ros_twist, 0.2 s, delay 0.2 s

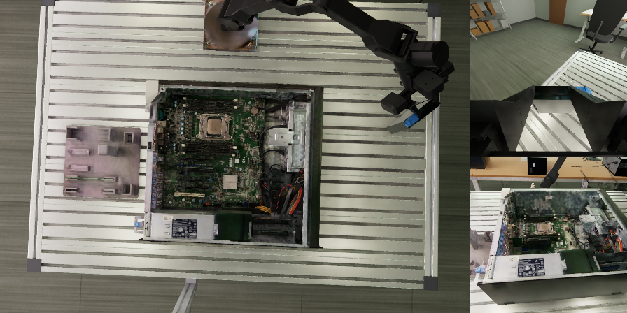R 314 478 185, 69 48 -54, 57 -82 -1, 59. Camera 467 -20 1399, -5 0 -100, 6 100 0

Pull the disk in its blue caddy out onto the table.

twist: {linear: {x: 0.000, y: -0.001, z: -0.020}, angular: {x: 0.00, y: 0.00, z: 0.00}}
gripper: {position: 0.086}
